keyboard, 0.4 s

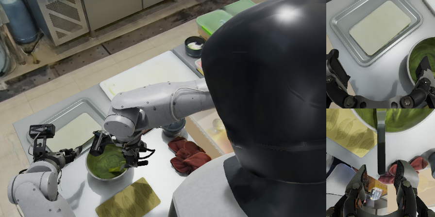R -88 826 419, 5 100 -1, 15 0 99, 49. L -341 833 458, -7 60 79, 100 -1 9, 121. Camera 969, 0 80 60, 100 0 0

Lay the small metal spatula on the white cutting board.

R> d1 f30 s1 x41
